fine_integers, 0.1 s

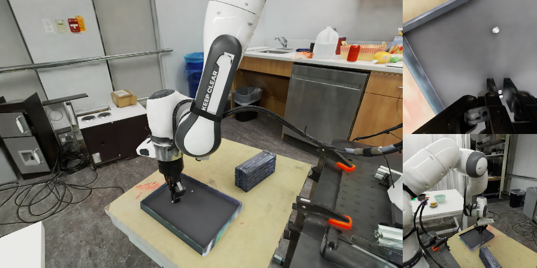R 558 148 -93, 0 0 -100, -91 41 0, 16. Camera 180 489 398, 54 -70 -47, -81 -59 -4
55786,14778,-9348,-16977,26392,1,1553

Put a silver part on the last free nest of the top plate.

55706,14814,-9530,-16983,26387,-12,0
